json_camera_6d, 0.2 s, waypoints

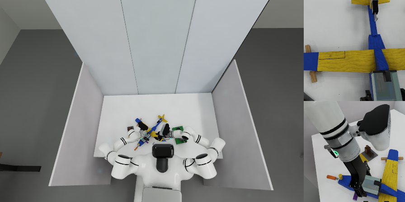R 38 295 1341, -60 23 77, 38 -76 53, 28. L -59 333 1467, 25 28 93, 75 54 -37, 59. Camera 1522, -2 -46 -89
{"right": {"position": [0.038, 0.295, 1.341], "rotation": [-0.700, -0.611, -0.370, 0.384, -0.758, 0.527], "gripper": 0.028}, "left": {"position": [-0.059, 0.333, 1.467], "rotation": [0.608, -0.790, 0.078, 0.753, 0.544, -0.369], "gripper": 0.059}}

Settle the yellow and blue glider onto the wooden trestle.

{"right": {"position": [0.038, 0.295, 1.341], "rotation": [-0.700, -0.612, -0.368, 0.386, -0.757, 0.527], "gripper": 0.029}, "left": {"position": [-0.062, 0.330, 1.460], "rotation": [0.606, -0.792, 0.078, 0.755, 0.542, -0.369], "gripper": 0.060}}
